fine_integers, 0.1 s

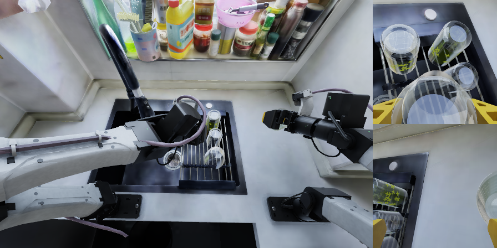R 282 -254 128, 67 36 -65, 15 -92 -36, 93. L 243 39 115, 59 -41 -70, -30 -91 29, 56. Camera -20 59 584, 51 1 -86, 2 -100 0
28169,-25427,12818,-25367,19,-10361,9334,24283,3929,11465,25728,-2597,9564,5551

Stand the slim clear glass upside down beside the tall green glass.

28574,-28610,11673,-27166,-460,-10705,9400,25252,4162,11746,26096,-3624,10089,3856
